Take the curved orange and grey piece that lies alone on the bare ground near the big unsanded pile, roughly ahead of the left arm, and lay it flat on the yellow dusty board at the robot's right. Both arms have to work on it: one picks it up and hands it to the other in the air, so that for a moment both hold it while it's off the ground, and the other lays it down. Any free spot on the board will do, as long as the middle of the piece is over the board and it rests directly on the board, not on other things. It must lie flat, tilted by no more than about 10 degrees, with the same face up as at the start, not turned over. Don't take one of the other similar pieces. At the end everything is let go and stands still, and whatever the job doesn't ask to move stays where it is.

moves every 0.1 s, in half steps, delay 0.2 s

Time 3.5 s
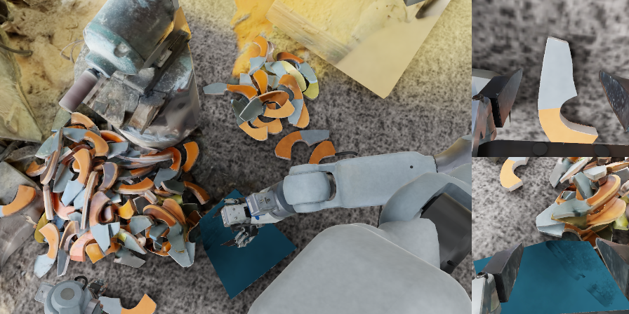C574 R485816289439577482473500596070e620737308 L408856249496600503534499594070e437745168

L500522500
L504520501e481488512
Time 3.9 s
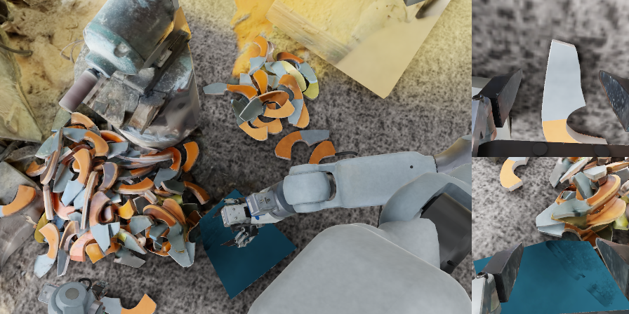C574 R485816289439577482473500596070e620737308 L409860249496600503535499594070e435744170

L500514497
L501514499
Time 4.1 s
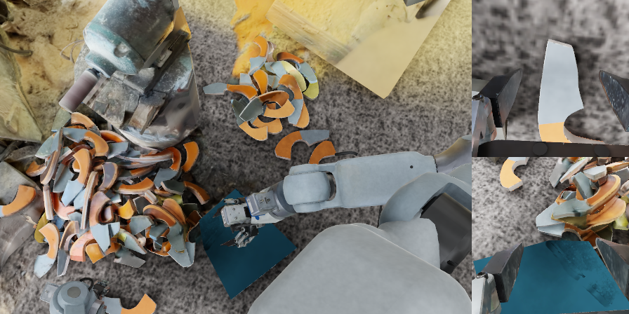C574 R485816289439577482473500596070e620737308 L408861249495600502535500594070e434743170

L503514503500502500500e486492511
L501510501500502500460e484490510
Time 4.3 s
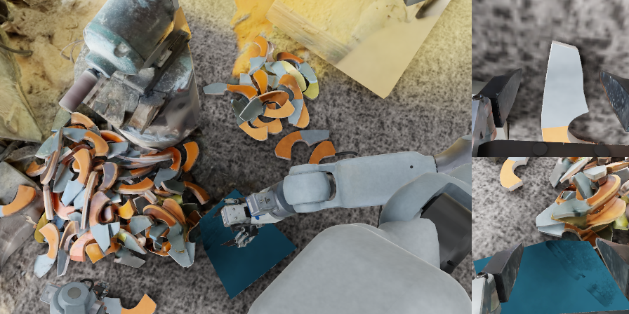C574 R485816289439577482473500596070e620737308 L408862249495600502535500594070e433743171

L497502497500502500460
L497500497500500500460
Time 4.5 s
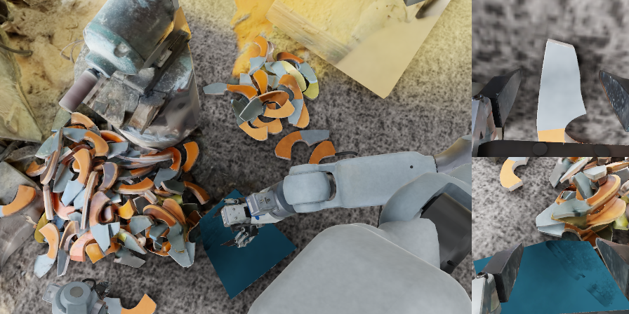C574 R485816289439577482473500596070e620737308 L408864249495600502536499593059e432742172

L500500500500500500460
L501500501500500500468
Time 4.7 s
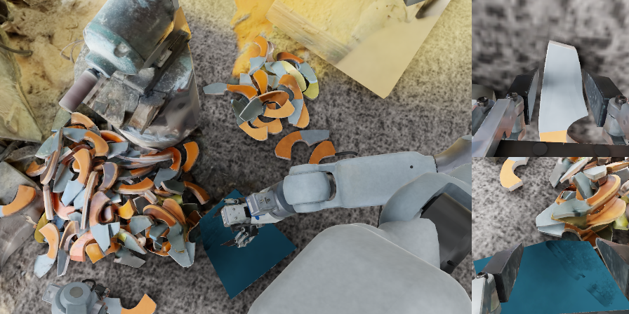C574 R485816289439577482473500596070e620737308 L408864249495600503536499593033e432742172

L501500501500500500468
L500500500500500500468
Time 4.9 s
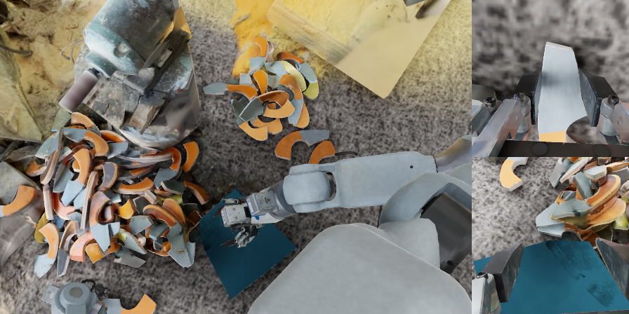C574 R485816289439577482473500596070e620737308 L408864249495600503536499593033e432742172

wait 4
R495500489500498500500 L500482500
R489502477500496500500 L500466500
R480502459499494501500 L501444504
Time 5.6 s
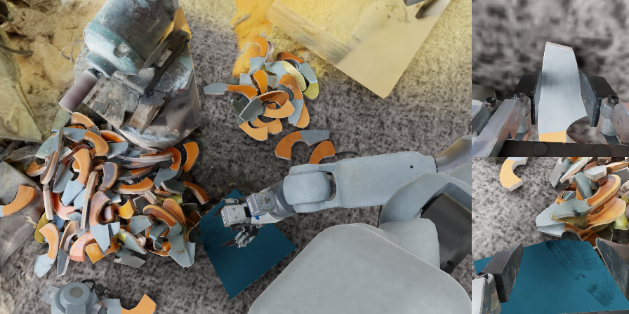C574 R485817289439577483472500596070e620737308 L408863248495600502536500593033e431741171

R475504451499492501500 L506430506500498500490
R482506461497494500500e476516507 L506444509e480470486
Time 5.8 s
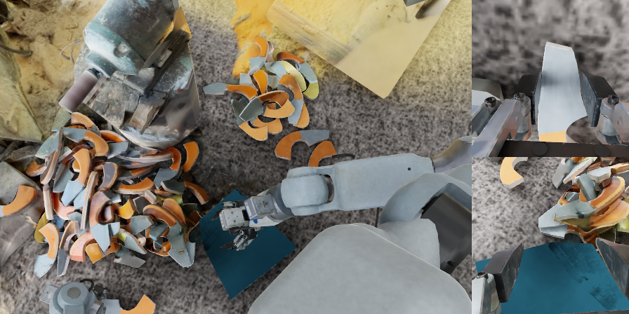C574 R483817286439577482471500596070e618739307 L408858248495600501536500593033e431739169

R482508464499494499500e474516508 L520450512503492500490e485476487
R477510459500492500500 L535444508501484501490
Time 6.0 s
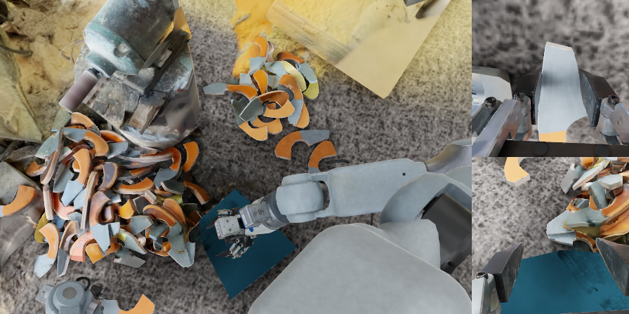C574 R481817281439576479468500595070e616741307 L409851249495600502534500594033e429737167

R479506464499494501500 L535458511503488500490
R482510464499494499500 L545470512501486499490
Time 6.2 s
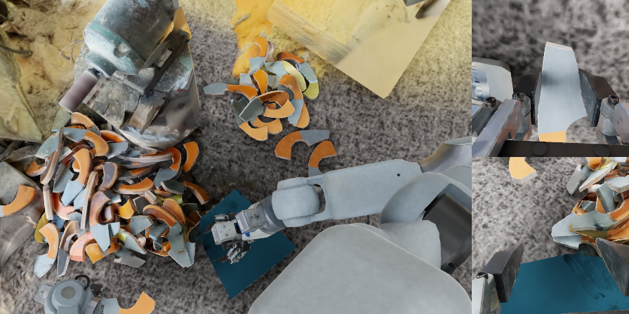C574 R479817277440577478466500594070e613743308 L411846249494600501528501596033e428735166

R478512460500492497500 L556474507500478500490
R481508463499494499500 L555478514501484499490
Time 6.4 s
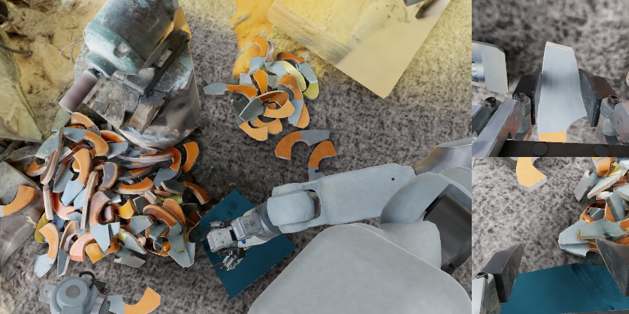C574 R477818274440577477464500593070e611745307 L415843249494600500523501597033e429735165

R481512466500494500500 L559484515503486497490
R477516461500492500500e467518504 L562486515503480500490
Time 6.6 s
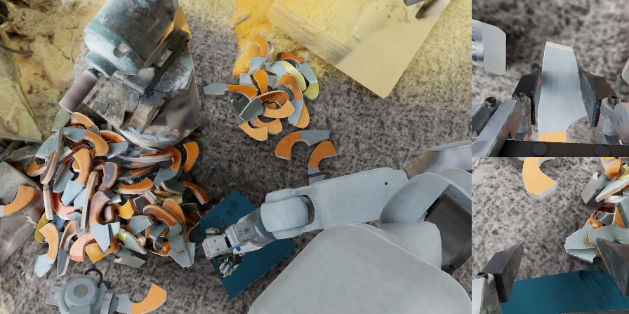C574 R475819270441577475461500592070e608748306 L421841250495600500516501599033e430736164

R481512466497494500500e470514507 L558490511501484499490
R483514474500496500500 L551490512501488499490
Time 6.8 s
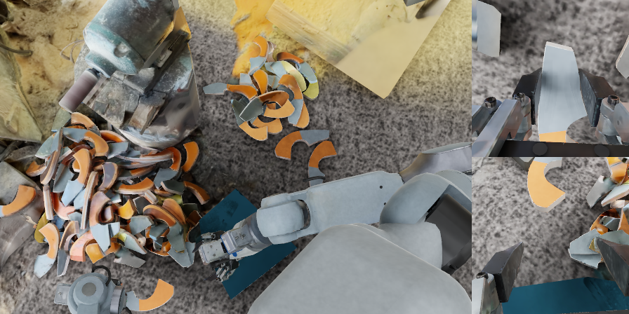C574 R473820266442577474459500591070e605749306 L426840251494600500508500600033e432738164

R483516474500496500500 L542490509500486500490e500502506
R485514476499496499500 L544492511501488499490e496500507
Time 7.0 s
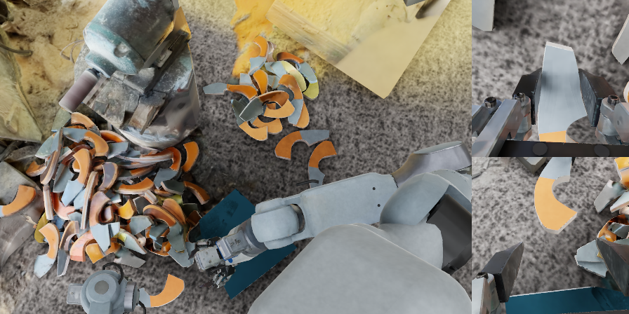C574 R471821264442577473457500591070e602751306 L431839252494600500503501600033e433739165

R488512484499496499500 L532494508503492500490
R490510487 L528496506501494499490
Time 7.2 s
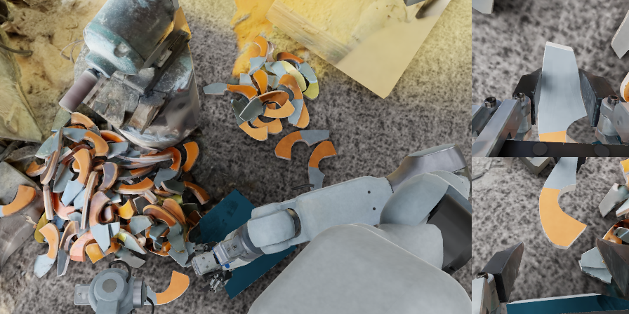C574 R469822261443577472456500590070e600752306 L435838253494600500498500600033e433740165

R490510490 L525496503500494500490
R492508491500498500500 L520496503
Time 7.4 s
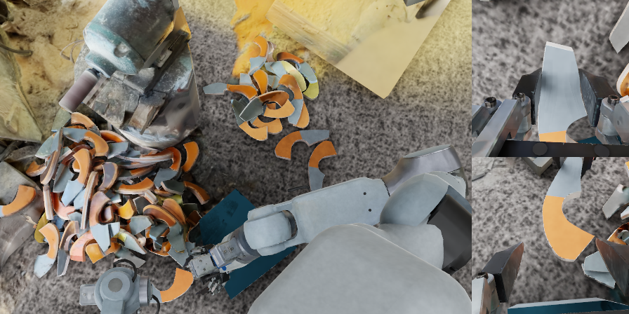C574 R468823260443577471455501589070e599753306 L437838253495600500495500600033e433740166

R493508493e486500511 L520496503501496499490e486490508
R493510493500498500500e486500514 L518496505e481488510
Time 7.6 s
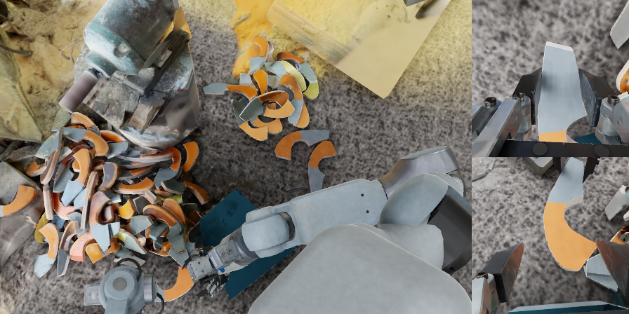C574 R468824259443577471455500589070e597754306 L439837254494600500494500600033e433740166

R494510494 L510494504501496501490
R496508496 L511496503
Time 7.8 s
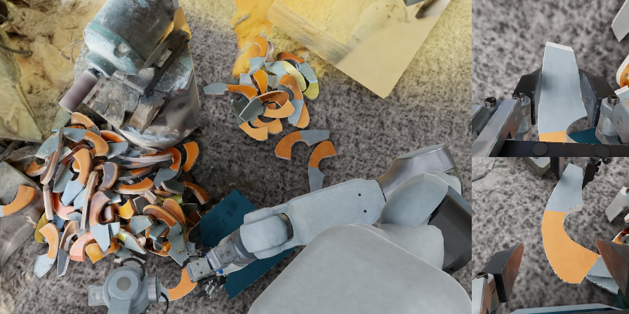C574 R467825259443577471454500589070e596754307 L441837254495600500492500600033e432740167

R496504496 L507498502
R497502497 L506500500e491496508
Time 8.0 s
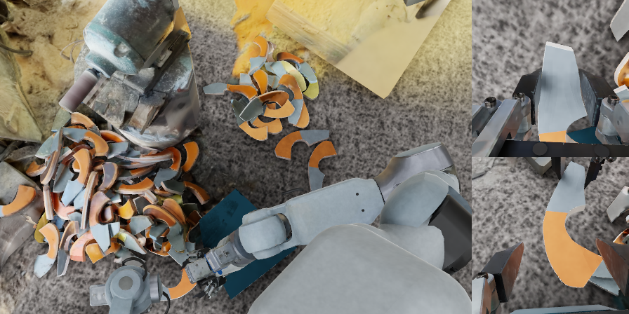C574 R467825258444577471454500589070e596754307 L442836254494600500490499599033e432739167

Le491496508
hold
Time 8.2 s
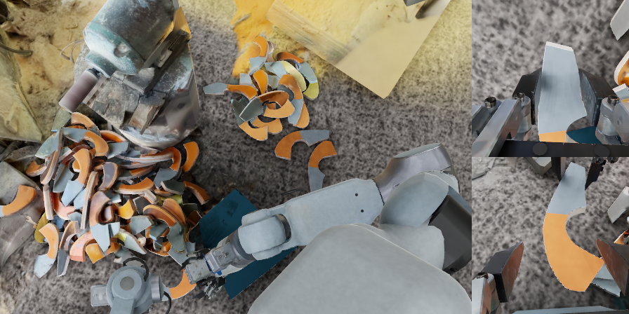C574 R467826258444577471454500589070e595754307 L443837254495600500490499599033e431739167

hold
hold
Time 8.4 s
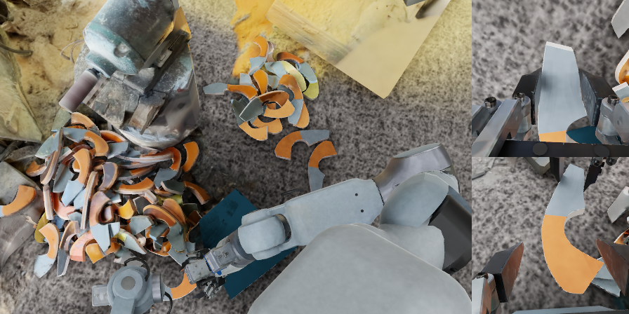C574 R466826258444577471454500589070e595754307 L443837254495600500490499600033e431739167

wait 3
R489516491500496500500
R480528486
R482532487500496500500
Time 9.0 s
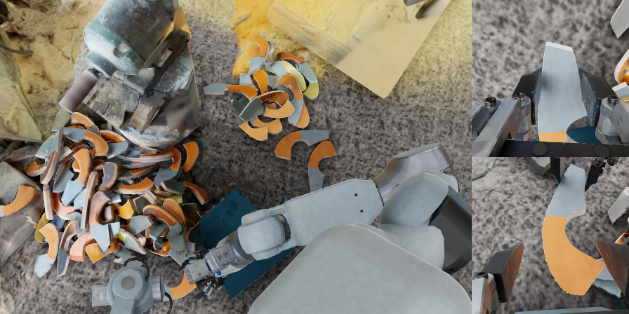C574 R465827257444577470453501588070e594755307 L443836254495600501490499600033e431739167

R492522494
R493518498
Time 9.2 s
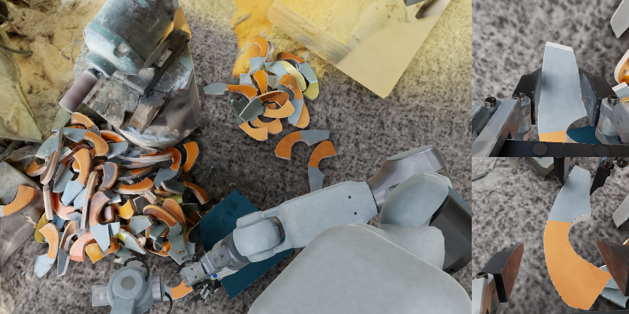C574 R463829255444576468452501588070e592756306 L443836254495600501490499600033e431739167

R490516496501498499500
R490516493
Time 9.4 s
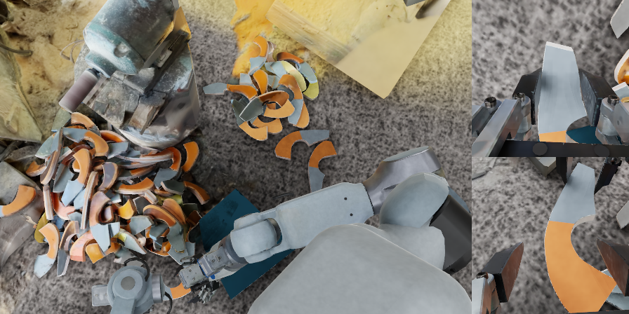C574 R462831255444577468452501588070e590757306 L443836254495600501490499600033e431738167

R492514497
R494514497500498500500e486500508
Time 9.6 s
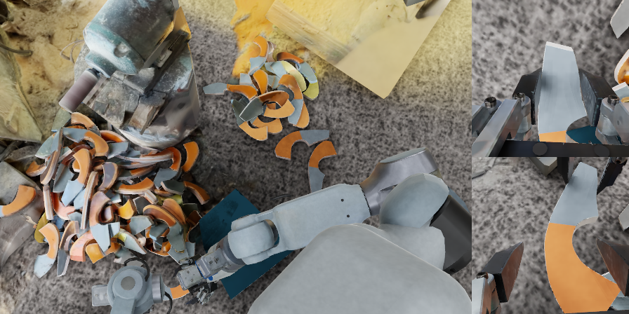C574 R461833254445577468451501587070e589757305 L443836254495600501490499600033e431738167

R493512496e486500511
R493514498
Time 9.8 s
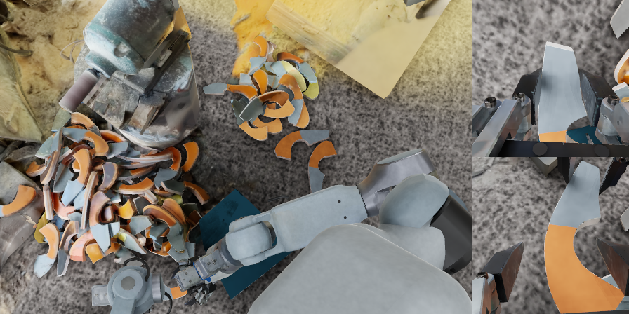C574 R461834254445577467451501587070e587758306 L443836254495600501490499600033e431738167

R494510497500498500500
R499506499500498500460
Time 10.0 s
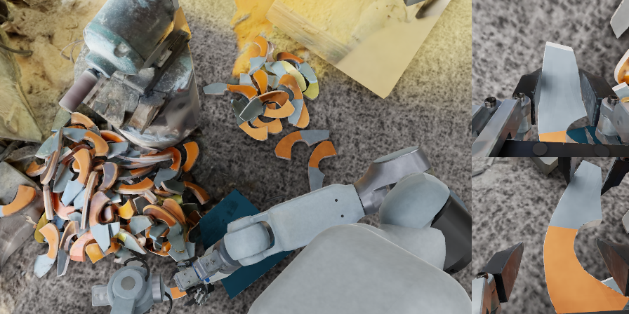C574 R460835254445577467450501587070e586758306 L443836254495600501490499600033e431738167

R500502500501500501460
R500500500500500500460
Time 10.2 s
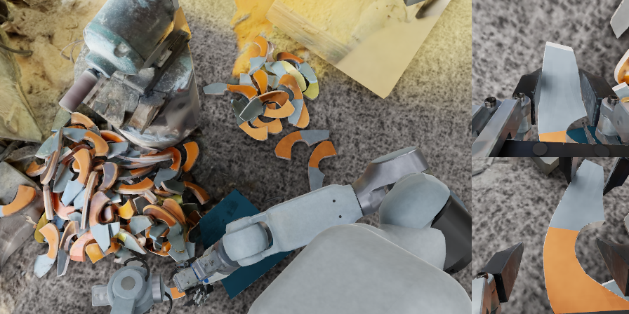C574 R459836253445577467450501586058e585758306 L443836254495600501490499600033e431738167

R501500499501500499461
R501500499501500499469
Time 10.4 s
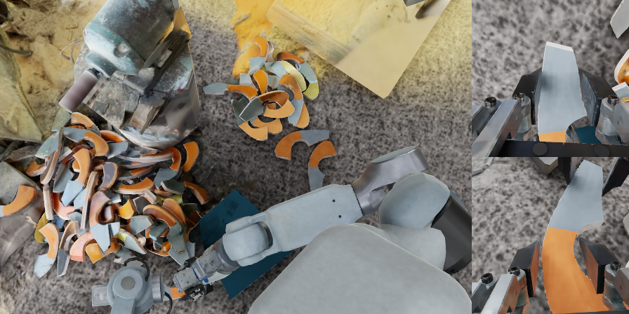C574 R459836254445577467450500587032e585758306 L443836254495600501490499600033e431738167

R501500499500500500469
R501500499500500500469
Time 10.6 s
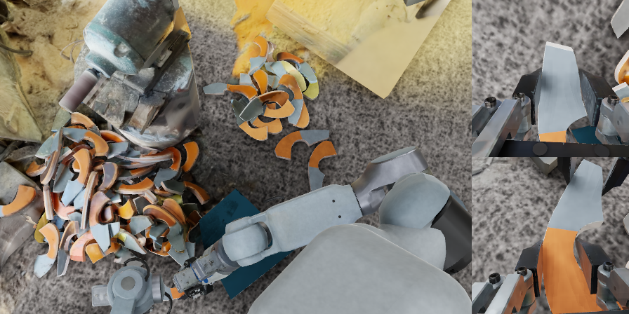C574 R459836254445577468450501587032e585758306 L443836254495600500490499599033e431738167

hold
hold
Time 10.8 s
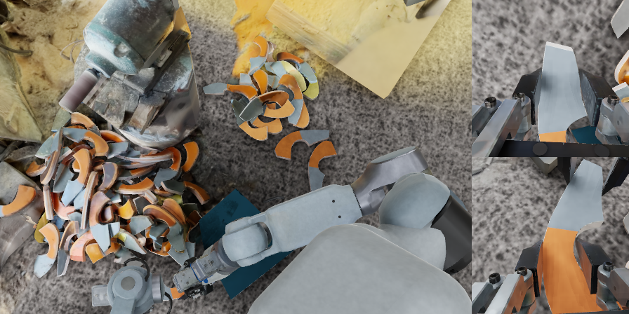C574 R459836253445577468450500587032e585758306 L443836254495600500490499600033e431738167

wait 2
L500500503500500500533
L500500503500500500533
L500500500499500501529
L501500499497500500511
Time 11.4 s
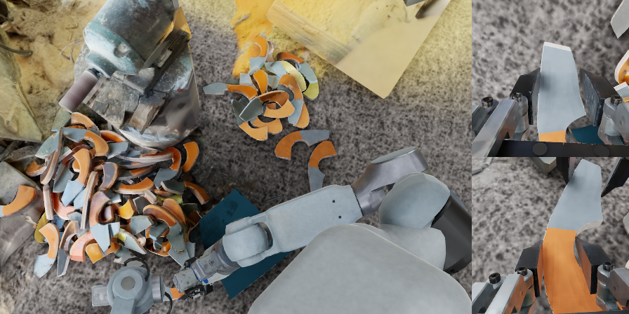C574 R460836253445577468450501586031e585758306 L443836254495600501490499600054e431739168

hold
hold
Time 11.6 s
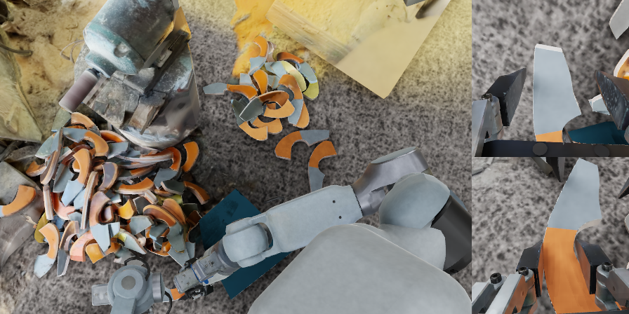C574 R460836253445577468450501586030e585758306 L443836254494600500490499600064e431739168

hold
hold
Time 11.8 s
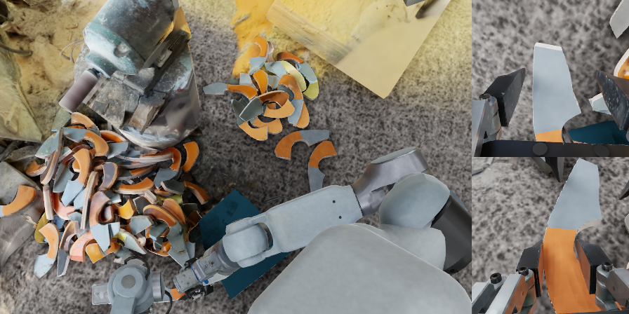C574 R460836253445577468450501586030e585758306 L443836254494600500490500600065e430738168

R503500509 L499478499503500497500
R507498513 L499454499506500497500
R518494536 L493440496511500497500
R527488554 L497442494516500493500
